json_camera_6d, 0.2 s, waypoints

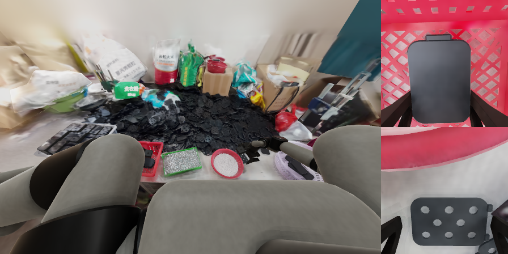R 358 202 720, -23 72 65, -27 -69 67, 90. L -295 223 682, 27 69 68, -9 72 -69, 54. Base. Camera 677, 0 -70 -72
{"right": {"position": [0.358, 0.202, 0.720], "rotation": [-0.933, 0.023, -0.358, -0.275, -0.689, 0.671], "gripper": 0.090}, "left": {"position": [-0.295, 0.223, 0.682], "rotation": [0.958, -0.124, -0.259, -0.093, 0.717, -0.690], "gripper": 0.054}, "base": [0.000, 0.000, 0.000]}

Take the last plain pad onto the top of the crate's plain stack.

{"right": {"position": [0.357, 0.206, 0.726], "rotation": [-0.937, 0.025, -0.350, -0.269, -0.689, 0.673], "gripper": 0.090}, "left": {"position": [-0.295, 0.223, 0.682], "rotation": [0.960, -0.111, -0.258, -0.100, 0.722, -0.684], "gripper": 0.043}, "base": [0.000, 0.000, 0.000]}
